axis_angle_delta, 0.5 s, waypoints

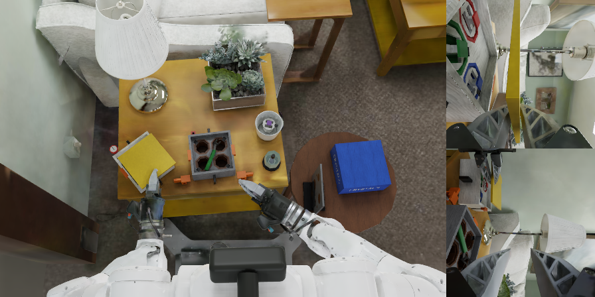R 338 -37 202, 60 80 -1, 0 0 100, 29. L 403 248 115, 100 -5 1, -1 0 100, 6. Camera -11 26 1423, 35 0 -94, -4 -100 -1

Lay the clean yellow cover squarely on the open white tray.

right position: 0.0 0.0 0.0; rotation: -0.80 0.57 -0.19 0.1; gripper: 3.0
left position: -0.2 0.2 -1.0; rotation: -0.28 0.77 0.57 0.5; gripper: 0.0
